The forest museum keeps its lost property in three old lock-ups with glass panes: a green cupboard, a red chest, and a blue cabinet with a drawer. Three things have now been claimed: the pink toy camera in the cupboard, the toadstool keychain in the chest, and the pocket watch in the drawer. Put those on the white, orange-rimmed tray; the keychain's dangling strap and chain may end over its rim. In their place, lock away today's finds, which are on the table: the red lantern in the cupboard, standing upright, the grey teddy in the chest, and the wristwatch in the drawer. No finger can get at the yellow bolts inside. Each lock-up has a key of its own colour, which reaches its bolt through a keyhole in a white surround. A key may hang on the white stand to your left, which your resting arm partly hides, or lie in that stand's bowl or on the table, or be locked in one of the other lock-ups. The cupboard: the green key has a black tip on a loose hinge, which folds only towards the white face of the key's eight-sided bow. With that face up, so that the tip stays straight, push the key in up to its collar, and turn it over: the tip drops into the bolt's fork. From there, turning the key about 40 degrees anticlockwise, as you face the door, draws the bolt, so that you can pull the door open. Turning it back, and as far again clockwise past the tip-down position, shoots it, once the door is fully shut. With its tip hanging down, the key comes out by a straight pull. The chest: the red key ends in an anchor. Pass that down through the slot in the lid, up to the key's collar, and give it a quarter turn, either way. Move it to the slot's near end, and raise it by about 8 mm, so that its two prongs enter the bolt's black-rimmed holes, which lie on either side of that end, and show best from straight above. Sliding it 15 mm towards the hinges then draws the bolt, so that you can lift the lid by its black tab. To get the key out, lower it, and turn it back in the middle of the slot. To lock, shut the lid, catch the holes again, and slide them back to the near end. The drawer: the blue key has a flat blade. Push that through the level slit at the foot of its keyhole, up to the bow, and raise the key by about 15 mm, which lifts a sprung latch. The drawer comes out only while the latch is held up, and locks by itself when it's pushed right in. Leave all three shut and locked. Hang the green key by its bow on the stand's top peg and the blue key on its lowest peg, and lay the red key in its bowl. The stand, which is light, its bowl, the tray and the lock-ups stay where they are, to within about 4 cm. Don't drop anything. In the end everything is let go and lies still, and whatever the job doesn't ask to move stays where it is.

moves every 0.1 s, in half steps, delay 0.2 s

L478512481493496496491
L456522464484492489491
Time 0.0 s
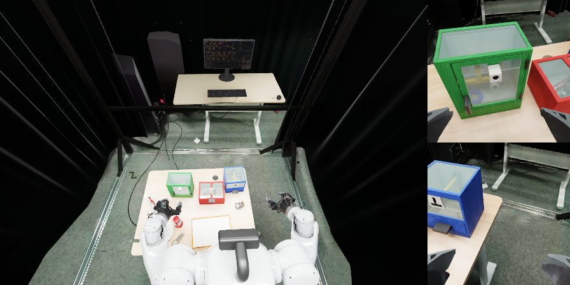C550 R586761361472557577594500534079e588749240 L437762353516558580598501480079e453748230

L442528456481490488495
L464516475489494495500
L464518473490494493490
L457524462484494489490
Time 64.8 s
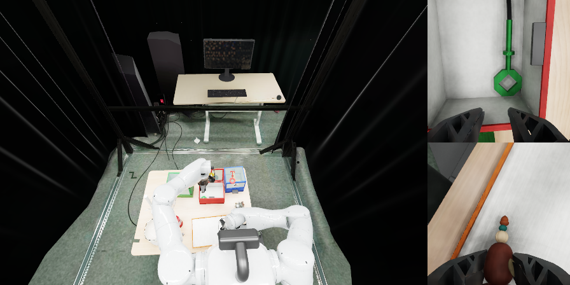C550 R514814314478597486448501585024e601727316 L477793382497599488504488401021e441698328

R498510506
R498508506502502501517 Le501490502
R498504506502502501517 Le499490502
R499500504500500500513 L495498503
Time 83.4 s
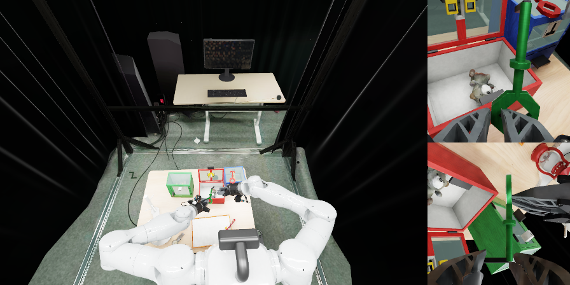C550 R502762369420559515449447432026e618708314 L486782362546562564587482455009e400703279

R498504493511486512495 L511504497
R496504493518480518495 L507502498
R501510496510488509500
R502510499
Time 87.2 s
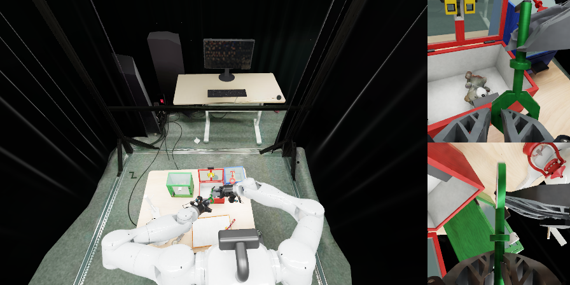C550 R491768369413547510463447424008e610714318 L489782362545560567589480458009e401704280

hold
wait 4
L491490487
L484478477
L480462484502494501500
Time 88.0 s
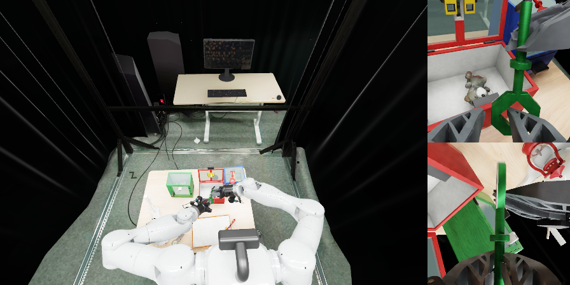C550 R491768369412547509463446424008e610714318 L488782362545560567589480458020e401704279

L480448496508490502500
R514500502494502507493 L495454532512486503513
R529500502488504513493 L508468559513482504513
R540508505483506514493 L517472570513482504507
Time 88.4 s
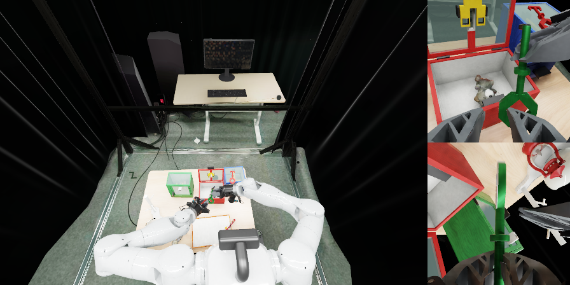C550 R492767369412546509464445424008e610714318 L484775360540558571591483463023e399700275

R526508503489504509493 L509482546510488503500
R526506503489506509493 L508480550510488503510
R529500500486504513493 L507480562511482505510
R539506503486506513493 L514472573515482504505e535546545
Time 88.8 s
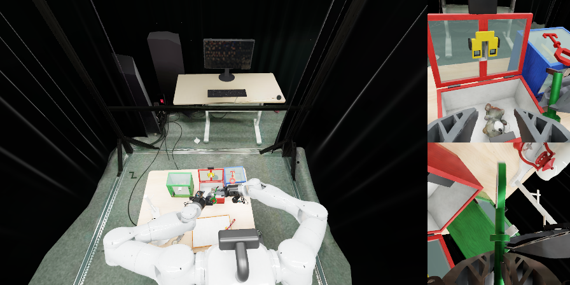C550 R497767370408539508467436431008e613715315 L486770371529554579595488473034e403706283

R526506503489504509493 L509480548510488503500e526536526
R525506501489504509493 L508486546508486502510
R529502502486504513493 L507480560511482505510
R537506502483506514493 L513474570513482504505
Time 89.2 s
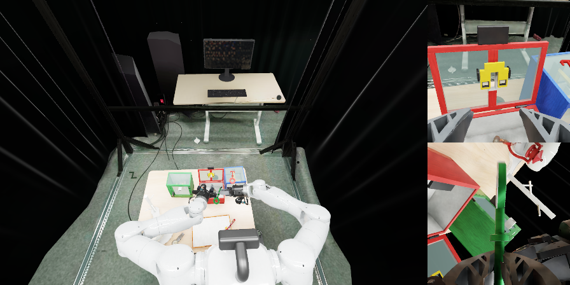C550 R504767370405530507472426439008e616716312 L488766384516547587599494485046e409713293

R527506501489504509493 L506480550510488503500
R527506501489504509493 L506484550510488503509
R530502503485504515493 L507480562511482505509
R539508503483506514493 L510474572513480504505e559534540
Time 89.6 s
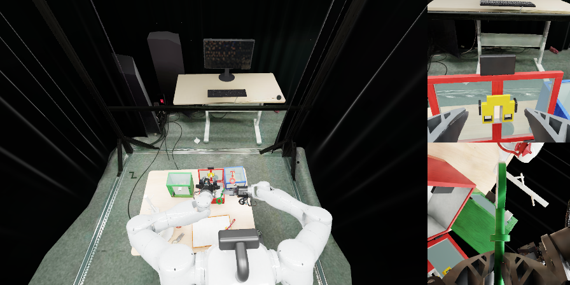C550 R509767371403523508477419446008e617717310 L489763394507542591600497494052e416718300

R525508501490504507493 L506482545510490503500e536524519
R533506501486504513493 L499504533502494501500
R547500503477506521493 L497510541
R559510505473508521493 L497510545
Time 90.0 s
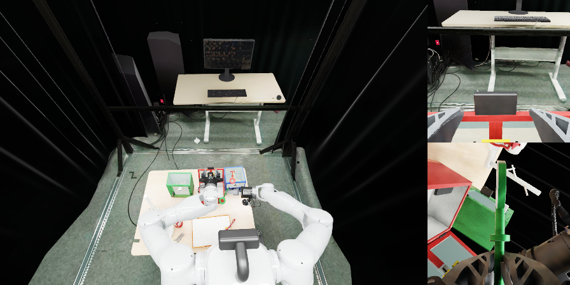C550 R515767371401514509483413454008e618718308 L491759405497535594600500503059e425722307

R557508504475508522493 L494510544
R557510504475508522493 L497506526502498501460
R557510504474508524493e494524484 L497500510502498501460
R551510504477506521493e494526484 L499498502500500500460
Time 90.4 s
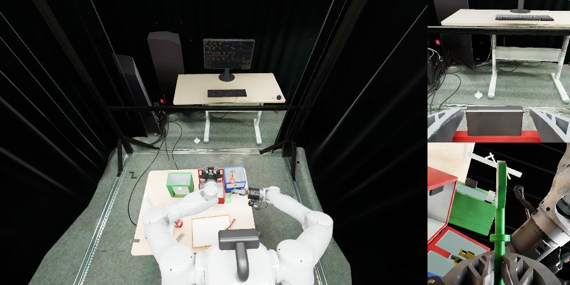C550 R527767372401499513497404471008e618720306 L491762413496535594600500504052e428723309

R541508503480506517493 L499498502500500500460
R533506501483506514493 L499498502500500500460
R515506498490502507493 L500498500500500500460
R513504499492502506493 L500498500
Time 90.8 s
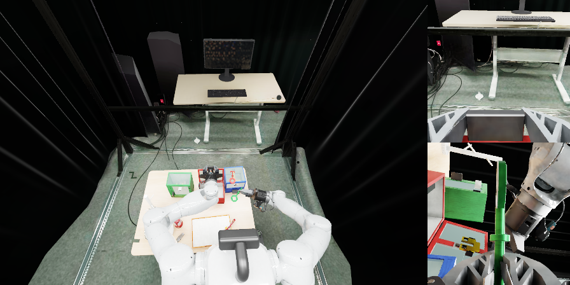C550 R537767373403487518511402486008e617724304 L491762414496535594600500504044e429723310

R515500500491502508493
R515504500491502508493
R511504499494502507493
R507504498494500505493
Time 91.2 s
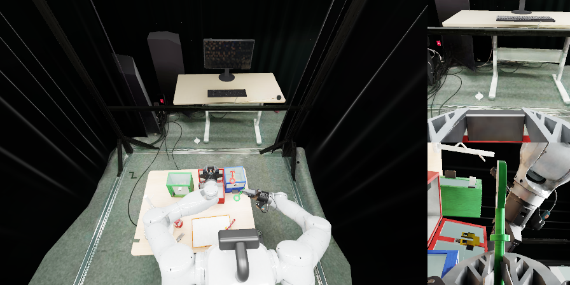C550 R541768374404483521516402491008e617725303 L491762414496535594600500504044e429723310

R507504498494500505493
R506504500494500505493
R507504498494500505493
R505502497494502505493
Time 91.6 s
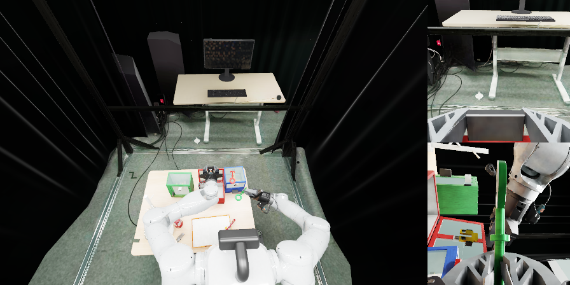C550 R544768374405480523520402495008e617726303 L491762414496535594600500504044e429723310

hold
R499504498
hold
hold
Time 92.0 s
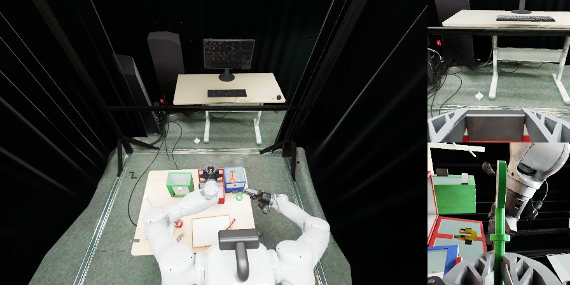C550 R545768374405478524522402496008e616726302 L491762414496535594600500504044e429723310

R497500497
R497500497
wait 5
L501496475496500499490
L502494449492500500490
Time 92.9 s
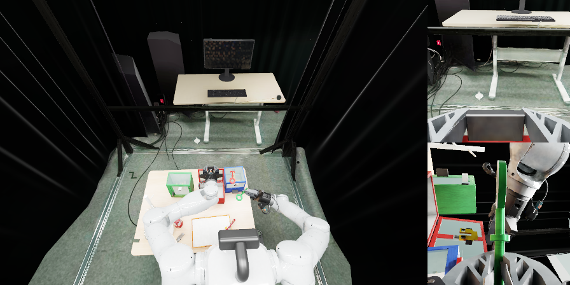C550 R545768374405478524522402497008e616726302 L491762414496535594600500504044e428723309

L501496438490500499490
L502500436490500499490
L502506436492500500490
L503510438492500500490e488518469
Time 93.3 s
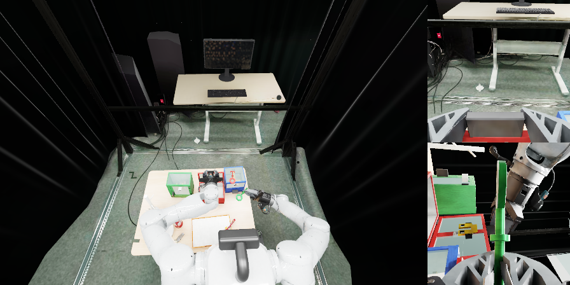C550 R544768374405478524522402497008e616726302 L491761402496541591600500504044e425723306

L503516438490500499490e490522468
L503520438488500497490
L503526440490500499490
L502532442490500499490
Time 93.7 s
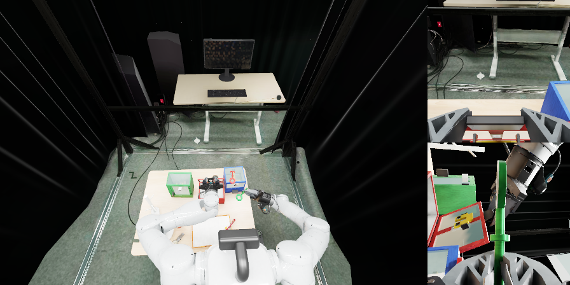C550 R544768374405478524522402497008e616726302 L492763391496546588600500504044e423725301

L504542443488500499490
L503548445487500501490e499526468
L503554447487500501490e501528467
L503562447486500498490
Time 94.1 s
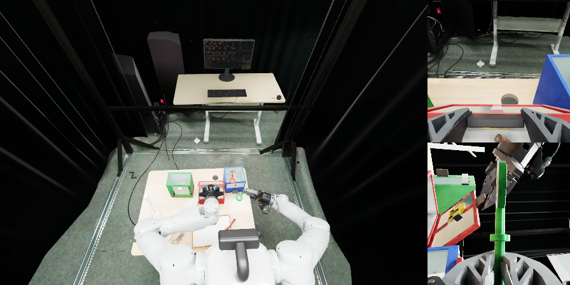C550 R544768374405478524522402497008e616726302 L492769380496552585600500504044e421728297

L503566455485500500490
L502570457485500500490
L502570465485500500490
L502566471487502501490e509524476
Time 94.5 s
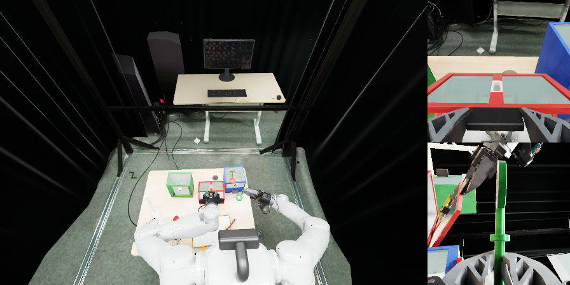C550 R544768374405478524522402497008e616726302 L492778372496558582600499505044e421731293

L501550482491500502490e509522478
L500544485492498500490
L501538488492500500490
L501536490494500500490
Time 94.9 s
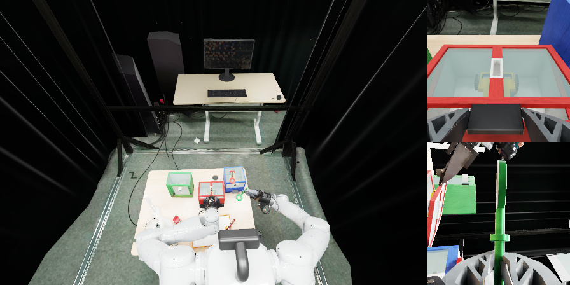C550 R544768374405478524522402497008e616726302 L493789368496563578600500505044e422734289

L501530490
L500524492496500501490
L500522492
L500522492494500500490e503510488
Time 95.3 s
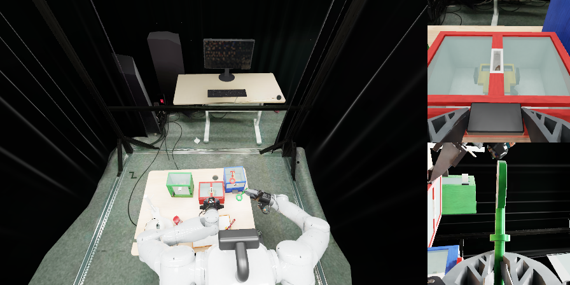C550 R544768374405478524522402497008e616726302 L493793368497564577600500505044e423735288

L500522492e504510487
L500522494
L500522494
L500518494
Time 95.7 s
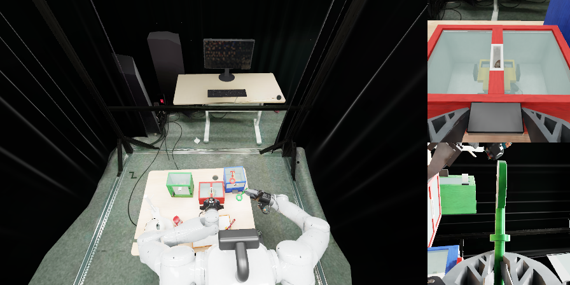C550 R544768374405478524522402497008e616726302 L493795367497565576600500505044e424736288

L500514494496500501515
L500512494496500501515
L500510494498500499513
L501506496
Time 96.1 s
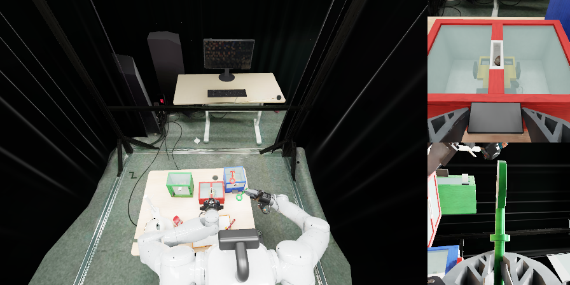C550 R544768374405478524522402497008e616726302 L493797367497566575600500505056e424737287

L499508496
L499508496
L499508496
L499508496
L499508496
L499506496
L501504496
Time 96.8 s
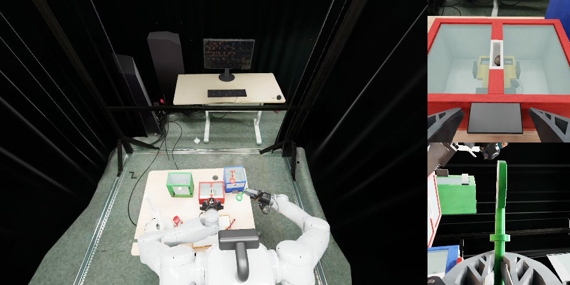C550 R544768374405478524522402497008e616726302 L493797367497566575600499505058e424737287

L501504498
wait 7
L505470468502502501500
L510440438502504501500
L530442448511518499500
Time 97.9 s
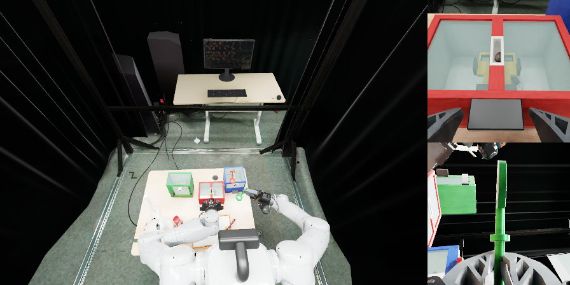C550 R544768374405478524522402497008e616726302 L492796366496566575600500505058e424737287

L544454477520526497500
L546468484520528497500e484496477
L547468489522530496500e486494477
L543470489521530498500
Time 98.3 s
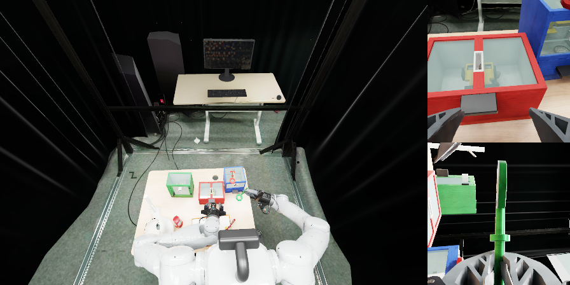C550 R544768374405478524522402497008e616726302 L499786358507558581600499491058e420734284

L545470490523530498500
L546466492523530498500
L544470492523530498500
L543468496523530498500
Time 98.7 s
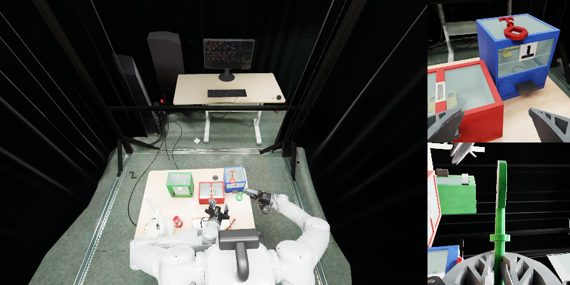C550 R544768374405478524522402497008e616726302 L510778356528543586595500469058e417733281

L543472494523530500500
L543468496525528499500e496496499
L543470496523528498500e497498497
L540472497523528498500
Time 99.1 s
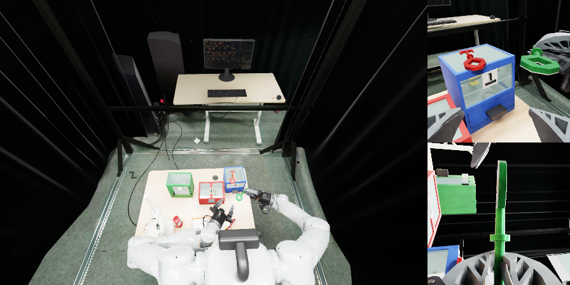C550 R544768374405478524522402497008e616726302 L521771355549527583585506448058e415730282

L540468499525528499500
L521484500513516499500
L503496503
hold
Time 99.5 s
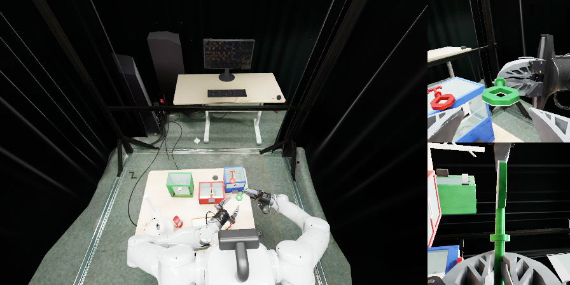C550 R544768374405478524522402497008e616726302 L529765353565513575574515434058e415730283

hold
hold
L512504516
L524508526500498500500
L528506527502496499500
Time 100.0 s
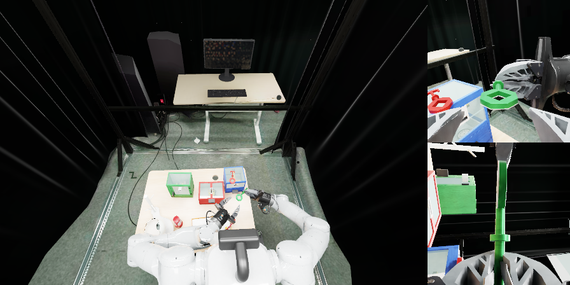C550 R544768374405478524522402497008e616726302 L530765354566513574573515433058e416730284

L521504523
L515502519
L511500518
L509498513
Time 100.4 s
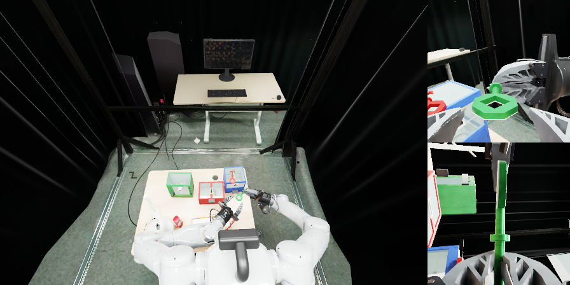C550 R544768374405478524522402497008e616726302 L535767358565512575574515434058e420734287

L507500510
L507500510
L507498510
L505498510
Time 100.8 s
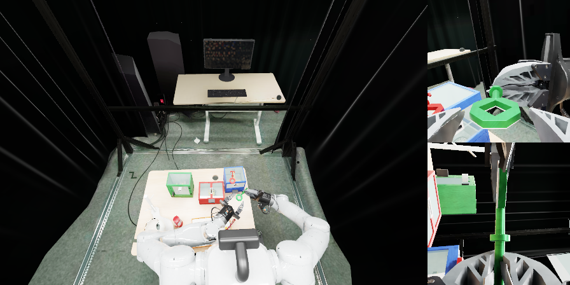C550 R544768374405478524522402497008e616726302 L537767360564512576574515435058e422735288

L507498510
L505500510
L503498505500500500460
L501498502500500500460
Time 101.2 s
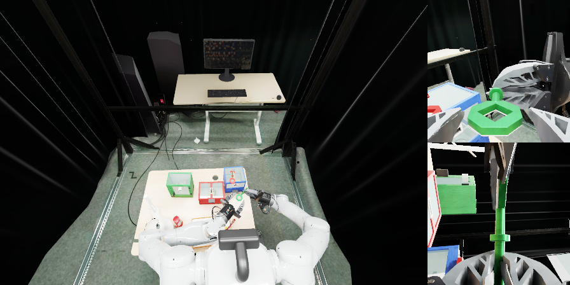C550 R544768374405478524522402497008e616726302 L538768362564512576574515434058e424735289

L501496502500500500460
L501496502500500500460
L501496502501500498460
L501496502501500498460
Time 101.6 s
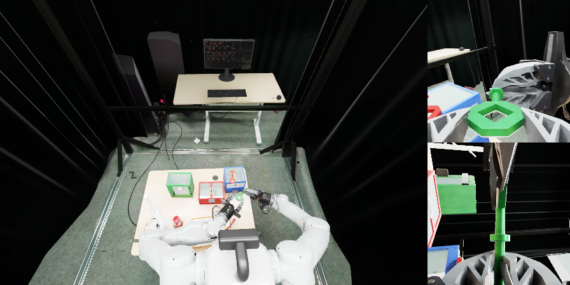C550 R544768374405478524522402497008e616726302 L538768362564512575574515434042e424735290

L499496502
L499496502
L501496502
L501496502
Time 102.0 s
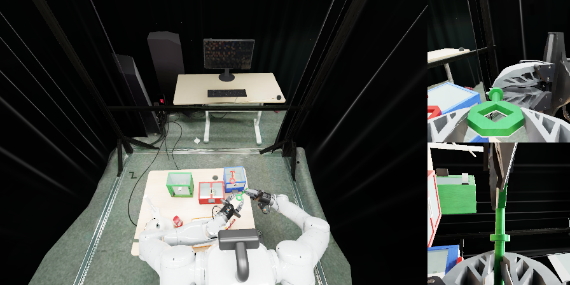C550 R545768374405478524522402497008e616726302 L538768362565512575574514434042e424735290

L499496502
L499496502
L501496502
L501496502
L499496502
L499496502
L501496502
L501496502
L499496502
R500500500500498500515 L499496502
R500500500500500500515 L501496502
R499500502500500500510 L499496502
hold
R503500505
R503500505
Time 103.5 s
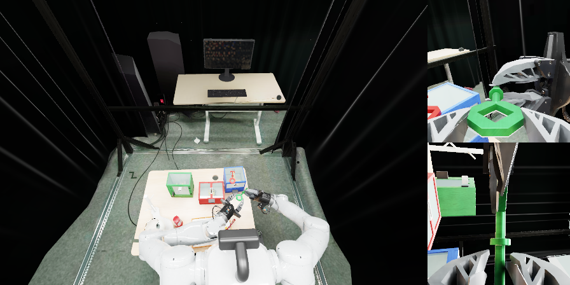C550 R544768373405478523522402497021e616726302 L538768362565512575574514434042e424735290

R503500503
hold
hold
R520504497
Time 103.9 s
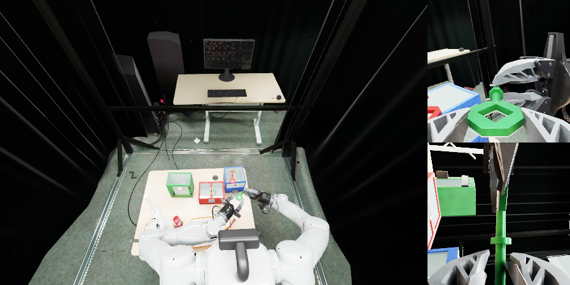C550 R544768373405478523522402497021e616726302 L538767362565512575574514434042e424735290

R537508494
R537514488491506495500
R526516483481510494500
R500508479478510496500 L474492488500502506490
R480502484478508496500 L448486479499506510490
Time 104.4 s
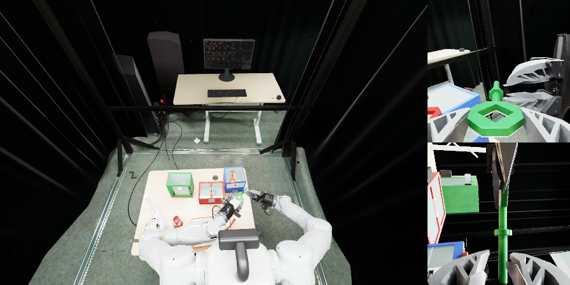C550 R550770371406481527520402503021e620724299 L538767363565512575574514434042e422734289

R471496483478508496500 L437482473499508510490
R482498489486506498500 L458486480498504508490
R481498488486506498505 L456488485497506510490
R476502491479510494505 L444484486497510512490
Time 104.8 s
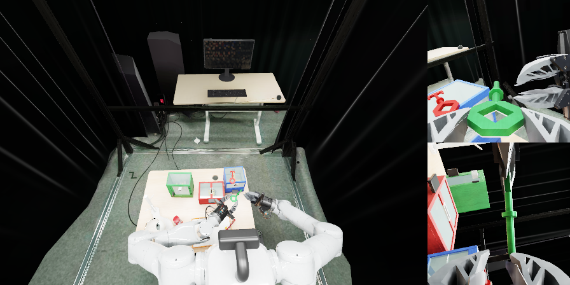C550 R545770368407488534518403515021e626720294 L527765359566517573571519432042e413726284

R471496485476508495500 L430482490497508516490e450438456
R482496489486504498500 L458484494499506510490e472462469
R482498489486506498500 L456486502499506510490
R478504489481510494500 L441488504498510514490
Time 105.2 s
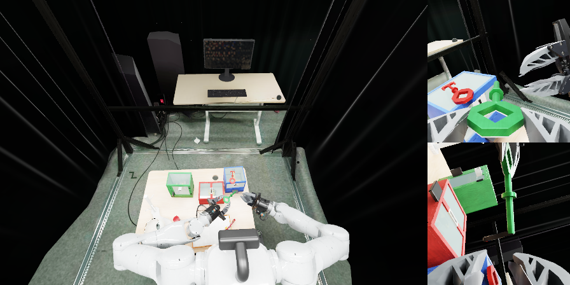C550 R540770367409496540516405527026e629717291 L517762356568524569565523428042e405716279

R470500483478508496500 L426484510499510518490
R481500488484504497500 L452486507499508512490
R481500488484506497500 L452486509499508512490
R478502491481510494500 L440486507497510516490
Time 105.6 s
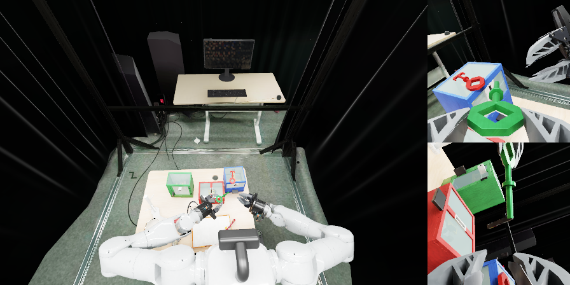C550 R535770364411504545515409538026e631714289 L506760356570532564558527423042e400705273

R469498485478508496500 L425484514499508518490
R482500491486504498500 L447488510500506515490
R482498491486504498506 L447490512500506515490
R478502491479510494506 L437488509497510516490
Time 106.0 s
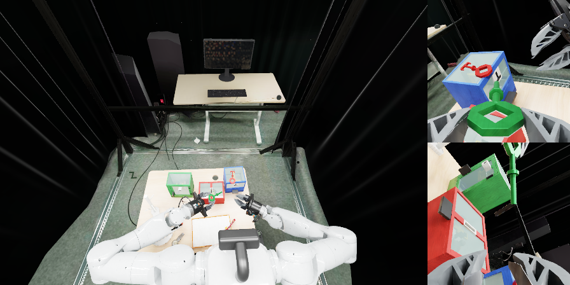C550 R529770362414513549515415550026e632712288 L493758357570542558548532418042e397695267

R468496487478508496500e500504492 L423484515497510518490
R478496489486504498500e500506492 L446486514499506512490
R479498492486506498500 L446486514501504513490
R474502488480508496500 L435488508497510516490
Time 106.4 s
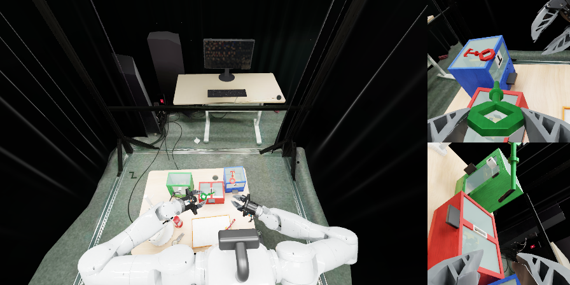C550 R525771360417523551515421560031e632712288 L481755358569551552538535414042e397690263

R467496486478508498500 L421486515498510520490
R476496491486506498500 L444488515500506515490
R476494491486506498500 L447486512499504512490
R474500490480508496500 L435488508497508516490
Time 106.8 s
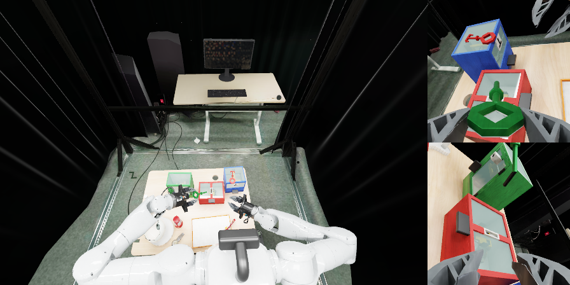C550 R520772358421531552517429569031e631713288 L470754359567559546528536411042e397687261

R466494488480508496500 L423484515499510518490
R477496493486504498500 L447486512499506512490
R474494490486504498505 L446486514501506513490
R473500492480508496505 L437488509497510516490
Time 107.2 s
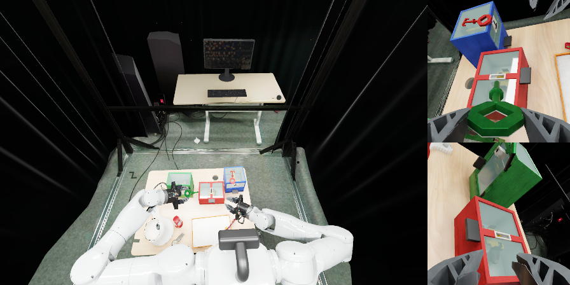C550 R515772356425541552519438576031e630716290 L458752360563567540518537409042e397686260

R460494486480508498500 L425482516497508518490
R475496493486506498500 L449486512499506512490
R470496489488504499500 L449486512501506511490
R468502489482508497500 L438488507497510516490
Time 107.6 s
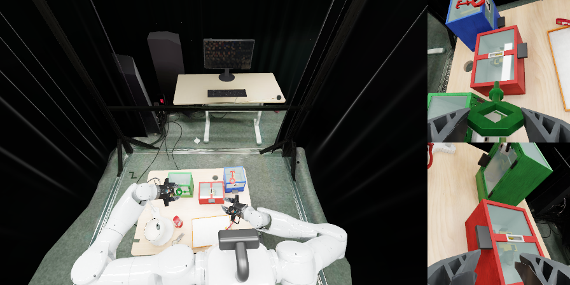C550 R510772353429549550522448583036e626720293 L446750361557575534508536407042e397687261

R456498485480510498500 L428482512497510518490
R469496493488506499500e471536508 L451484513499506510490
R463498489489506501505e465538505 L449486512499506510490
R461508484484510499505 L437488509497510516490
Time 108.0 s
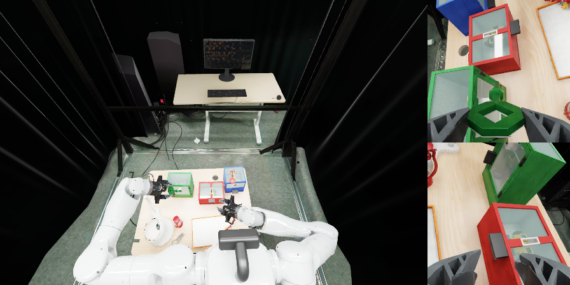C550 R504773351433557547525458587036e620725297 L434747362551581528497535406042e397688264

R449506481482510499500 L430482513499510518490
R465502490488508499500 L451486511499506512490
R454504485485508500500 L481492509e502514509
R443514481480514498500 L497498503e501510502
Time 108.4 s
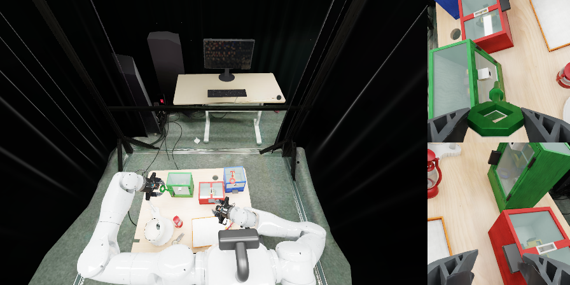C550 R495773348437563545531467589040e610735298 L421745363543587523486532406042e397690268

R438508478484512499500
R438510478484510499507
R434514477484512499507e434496556
R434512483488512497500
